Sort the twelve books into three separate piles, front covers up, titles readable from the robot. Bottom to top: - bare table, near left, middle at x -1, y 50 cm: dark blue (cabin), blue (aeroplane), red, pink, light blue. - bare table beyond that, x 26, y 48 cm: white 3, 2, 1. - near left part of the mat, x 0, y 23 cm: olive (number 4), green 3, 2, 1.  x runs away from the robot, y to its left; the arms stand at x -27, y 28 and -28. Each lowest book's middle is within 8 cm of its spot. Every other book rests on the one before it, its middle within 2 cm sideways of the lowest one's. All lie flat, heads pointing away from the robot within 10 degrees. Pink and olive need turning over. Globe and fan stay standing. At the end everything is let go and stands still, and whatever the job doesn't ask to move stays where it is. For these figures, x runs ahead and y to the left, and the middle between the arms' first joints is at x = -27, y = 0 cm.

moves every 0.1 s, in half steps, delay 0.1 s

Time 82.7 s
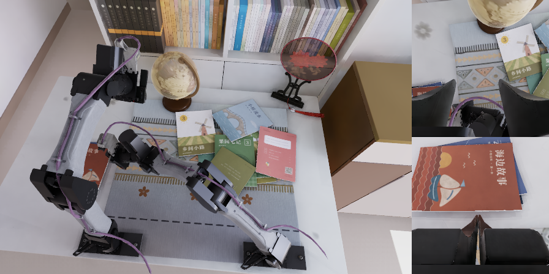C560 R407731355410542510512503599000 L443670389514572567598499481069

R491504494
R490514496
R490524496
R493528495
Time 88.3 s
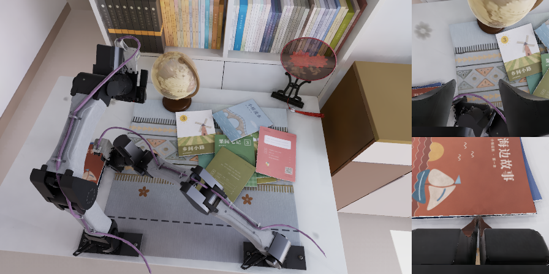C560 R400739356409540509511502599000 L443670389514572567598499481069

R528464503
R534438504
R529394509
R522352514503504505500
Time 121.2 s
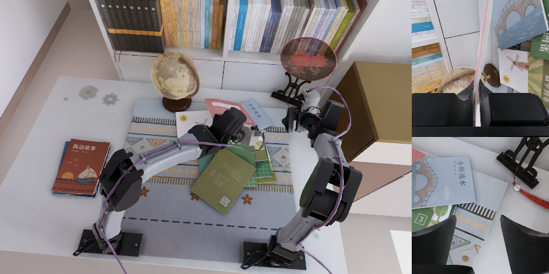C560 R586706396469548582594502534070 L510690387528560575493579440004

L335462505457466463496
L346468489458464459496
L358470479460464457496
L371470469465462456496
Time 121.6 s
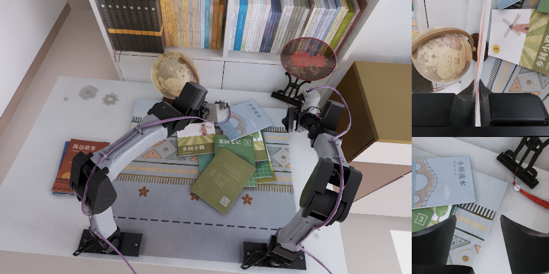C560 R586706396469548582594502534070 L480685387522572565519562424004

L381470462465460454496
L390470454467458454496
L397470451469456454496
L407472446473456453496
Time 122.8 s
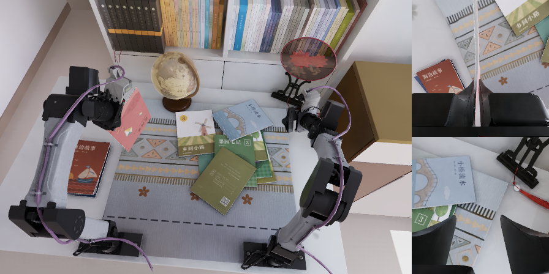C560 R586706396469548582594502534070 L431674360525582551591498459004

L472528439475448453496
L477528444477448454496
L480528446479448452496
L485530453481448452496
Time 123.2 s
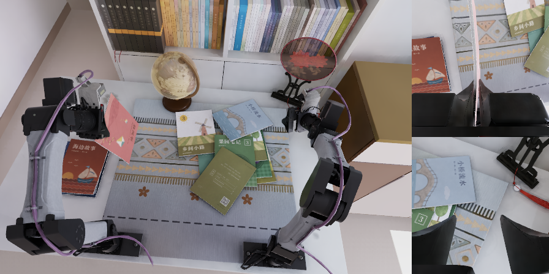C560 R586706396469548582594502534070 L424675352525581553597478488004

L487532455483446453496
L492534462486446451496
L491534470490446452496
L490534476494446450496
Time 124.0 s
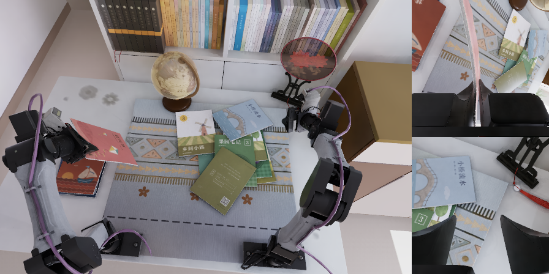C560 R586706396469548582594502534070 L414681344518573566571444542004

L483542491504444450496
L479546492508444451496
L477548492510446451496
L467552489515446456496
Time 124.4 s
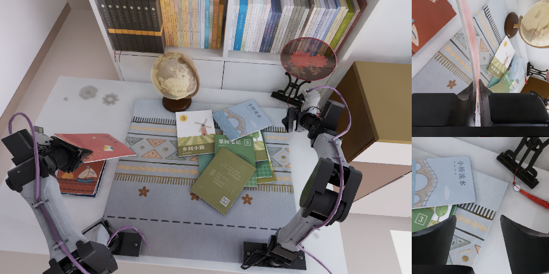C560 R586706396469548582594502534070 L407686343506565576545430556004

L460558487519446460496
L450566482521446469496
L445574477524446476496
L440590470526448480496
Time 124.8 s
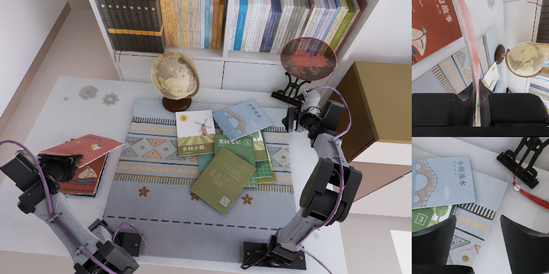C560 R586706396469548582594502534070 L396692341484552584522419555004

L441602464525448482496
L470582473513466480496
L498556486506486479496
L507530497503498484496
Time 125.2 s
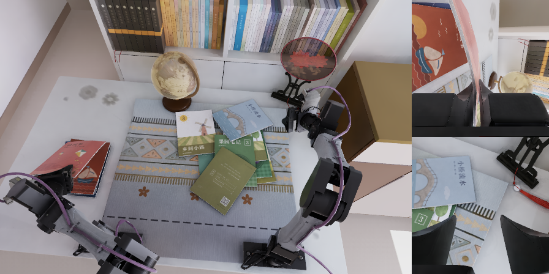C560 R586706396469548582594502534070 L387701338467544583507413549004

L505526497502500490496
L509528497500500490496
L511528498500502490496
L510522500499502492496
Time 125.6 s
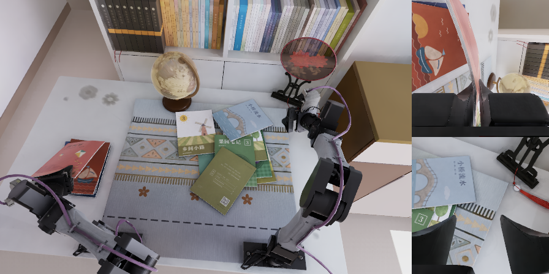C560 R586706396469548582594502534070 L387703337467544583505413548004

L506512499
L502506500
hold
hold
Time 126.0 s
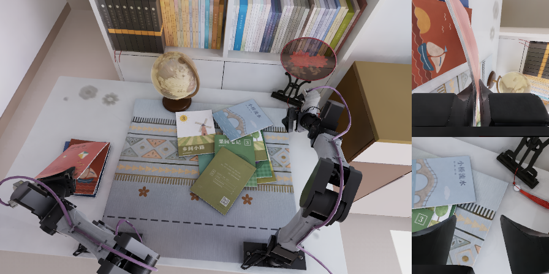C560 R586706396469548582594502534070 L388704337468544584504412548004

hold
L501526496
L499550494498500498496
L501560492
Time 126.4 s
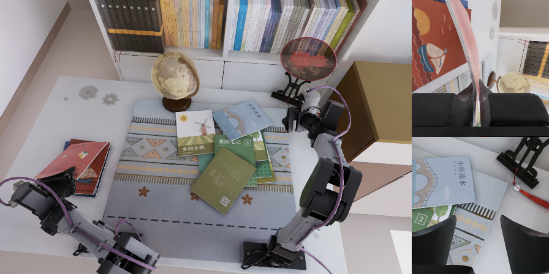C560 R586706396469548582594502534070 L387707337467543584504412547004

L503556496
L504554490497500495514
L503558482495498493508
L502564476494496487513
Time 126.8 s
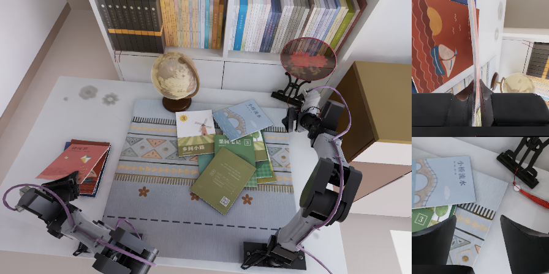C560 R586706396469548582594502534070 L387715336467544584502412547014

L502568476493494483506
L502574478489492478509
L504576478490492476505
L503562484489492478505
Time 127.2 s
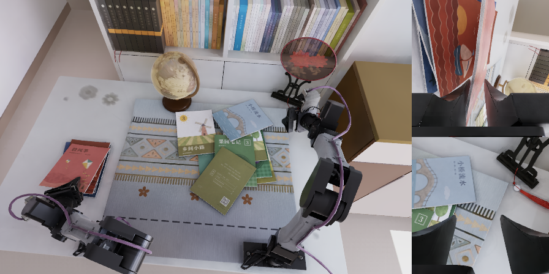C560 R586706396469548582594502534070 L386725333468549581490413549024

L504550490491494482500
L503538494492494487505
L501536496492492487500
L502532488492494487500
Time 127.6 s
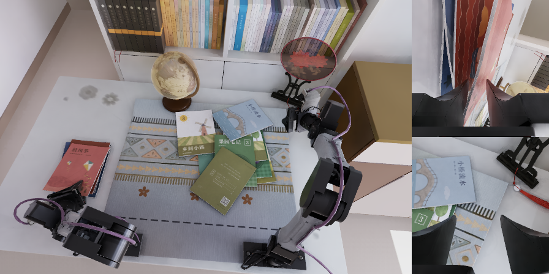C560 R586706396469548582594502534070 L386731332470553579483415550029

L501526482489494490500
L500520478491496494500
L500516478490498496500
L500514476492500501500
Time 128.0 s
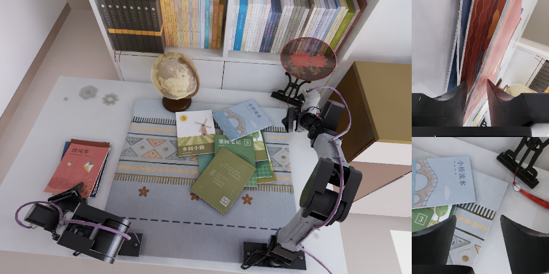C560 R586706396469548582594502534070 L386733330471555578476417550030

L498512473491502503500
L496510473491502505500
L494508473491502505500
L492506472491502507500
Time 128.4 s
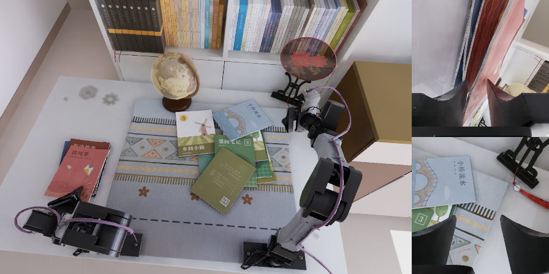C560 R586706396469548582594502534070 L387734326472556578474417550030

L490506472491504507500
L493484466487504506500
L492458462487506506500
L488422464484508514507
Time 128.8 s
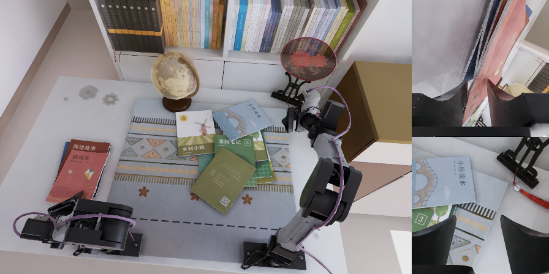C560 R586706396469548582594502534070 L389733321475561575467422552030

L483398469485510518507
L484386473481510517509
L486388473475508514505
L485430479480506513500
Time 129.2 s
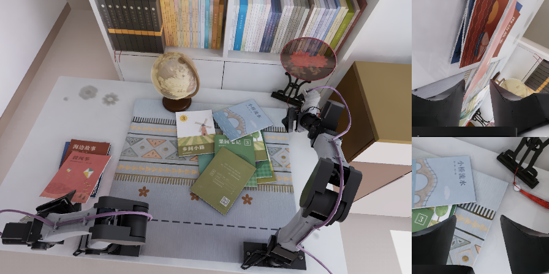C560 R586706396469548582594502534070 L390715317477565572468425558041

L485468483484504512500
L494496489489502504500
L497498491491502503500
L495496493491502503500
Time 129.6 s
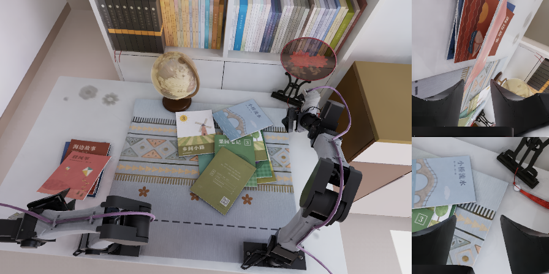C560 R586706396469548582594502534070 L388712316474567570472426561041

L497494493493502503500
L497494495493502503500
hold
hold
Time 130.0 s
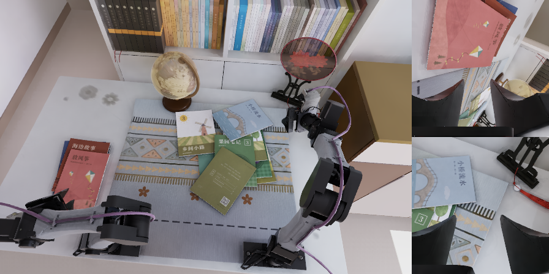C560 R586706396469548582594502534070 L387711315473568568474427563041

hold
hold
hold
hold
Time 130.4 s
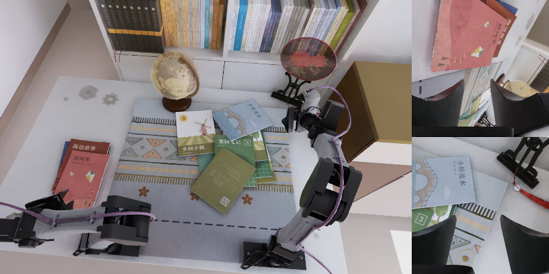C560 R586706396469548582594502534070 L387711315473569567474428564041

L497502506493512505500
L492504509486526510500
L488506510479534515495
L482508509476536520495
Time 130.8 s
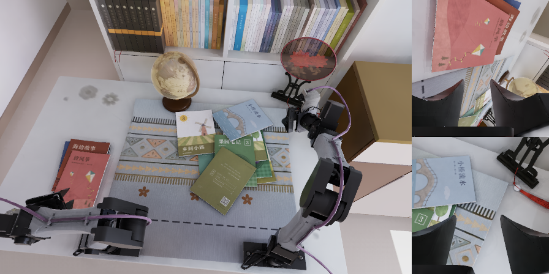C560 R586706396469548582594502534070 L387712317480572566483431570040

L482508509476538522494
L482510511476538522500
L484510514476538522495
L485510516476540522500
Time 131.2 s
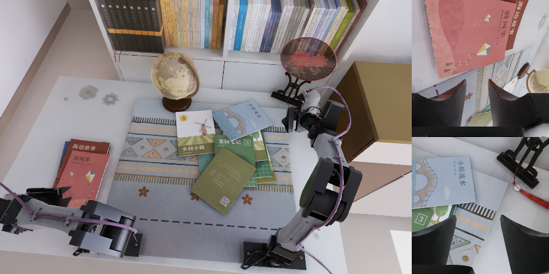C560 R586706396469548582594502534070 L386713320488579560508440580032

L487510516476540522495
L487510518476540522500
L489508520478540521500
L489508520478540521500
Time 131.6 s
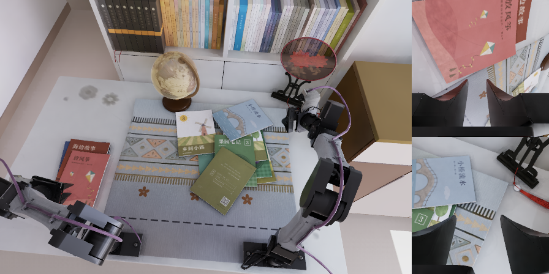C560 R586706396469548582594502534070 L386714323494584554530450581028

L492508523480540521495
L496508524480540521495
L500508526481540519494
L500510526481540519500
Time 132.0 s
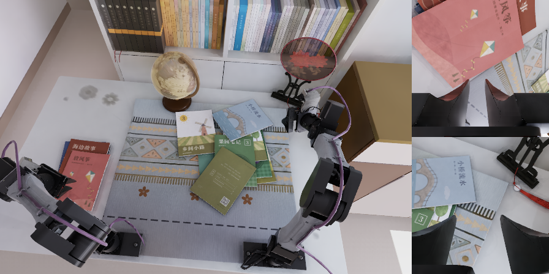C560 R586706396469548582594502534070 L387715329499589545556463574022

L506510527481542517495
L508510526481542517500
L512508526481542515500
L514508527481542515500
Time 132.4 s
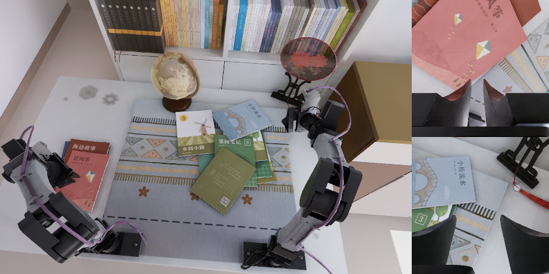C560 R586706396469548582594502534070 L389716333502593538573473563018

L518508527481542515495
L520508528481542515495
L524508528483542515494
L526508529484542514500
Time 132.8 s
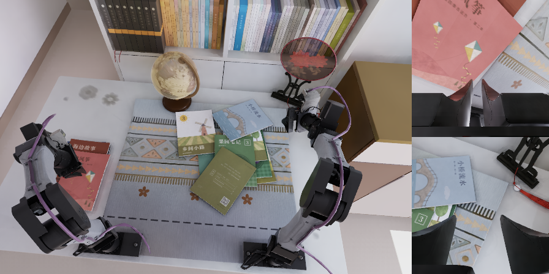C560 R586706396469548582594502534070 L394717339504596528588483544012

L530508525484542514500
L532508526484542514500
L537508524484544514500
L538508527484544512500
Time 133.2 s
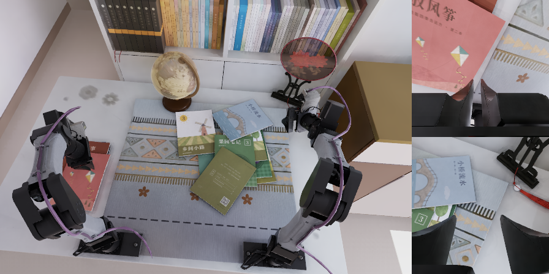C560 R586706396469548582594502534070 L401718344506598519597490522011

L543508523484544512500
L545508524484542510500
L549508520486542510489
L552508519486544510489
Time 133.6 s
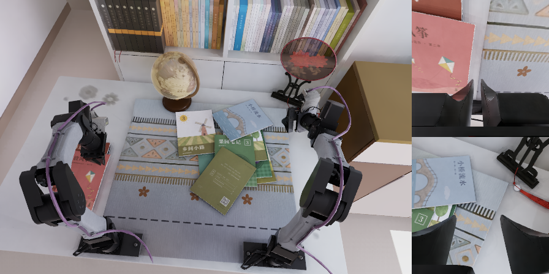C560 R586706396469548582594502534070 L410719348505599510600495497001

L527536510491530507500
L503558507495514505500
L487568496495502503500
L489558478489500502500
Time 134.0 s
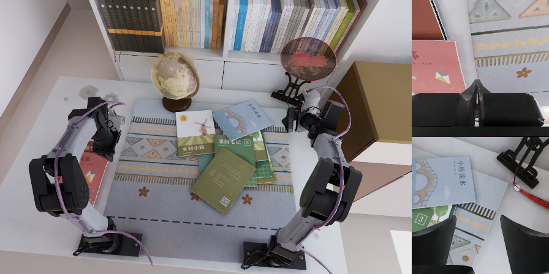C560 R586706396469548582594502534070 L414724352504600508598497483000

L492538476489498502500
L491522480493498503500
L488534484494496501500
L488546484494496501500
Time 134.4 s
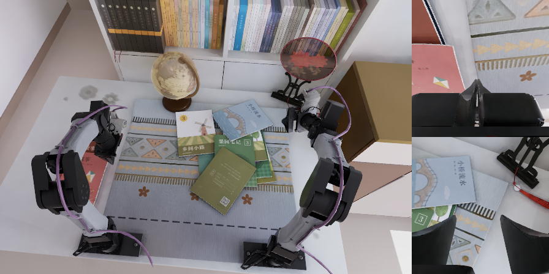C560 R586706396469548582594502534070 L414726351504600508598498482000

L489550480492496501500
L488546476490496500500
L487540478492496501500
L487536480494496501500
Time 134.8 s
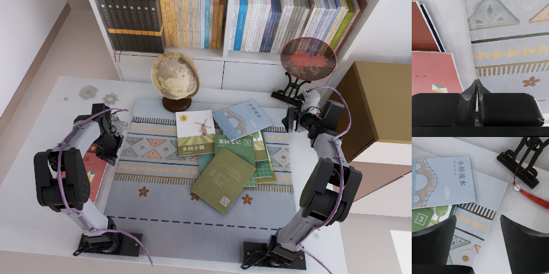C560 R586706396469548582594502534070 L414731352504600507598498482000

L489536478494496501500
L489538478492496501500
L488538476492496501500
L490534476492496501500
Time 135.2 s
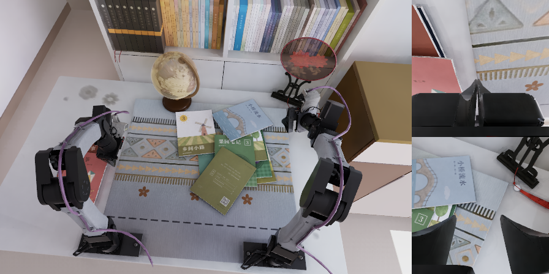C560 R586706396469548582594502534070 L413734352504600507598498481000

L490526476492494501500
L489522478494494501500
L491520478494494501500
L491520478494494501500
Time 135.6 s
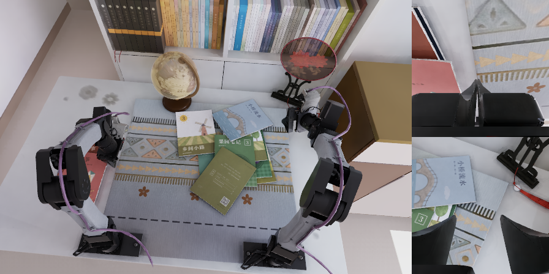C560 R586706396469548582594502534070 L413735352504600507598498481000

L491520478494494501500
L493514483494496501500
L495508491
L497504495
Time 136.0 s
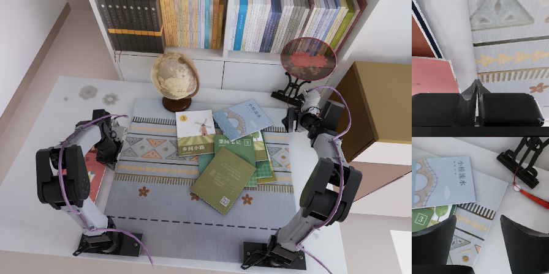C560 R586706396469548582594502534070 L412737349503600505599498483000

hold
L490502500
L481500503
L483500503
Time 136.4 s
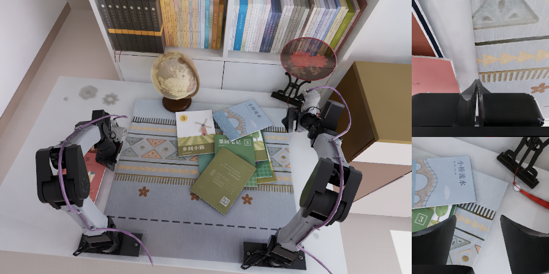C560 R586706396469548582594502534070 L411738349503600503599498485000

L485498508
L484496510
L484494512
L484492514
